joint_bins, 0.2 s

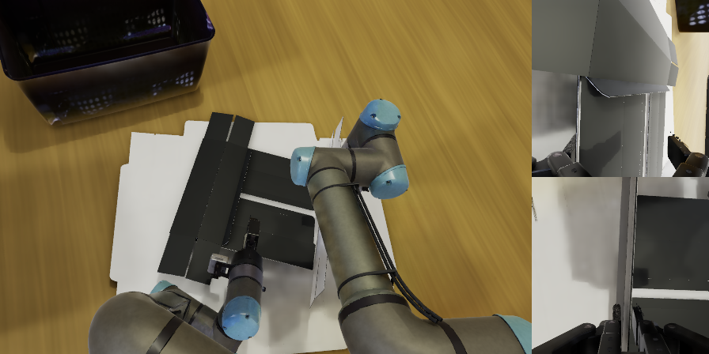R joints -91 -108 -95 -74 93 13, 556 -372 154, -12 7 -99, 25 97 4, 14. L joints -125 -127 -127 36 107 78, 485 -167 69, 80 -19 -57, 56 -13 82, 85. Camera 136 -5 1114, 43 -18 -88, -8 -98 16

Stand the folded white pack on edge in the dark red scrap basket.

127 128 128 130 133 134 120 128 128 128 128 128 128 247
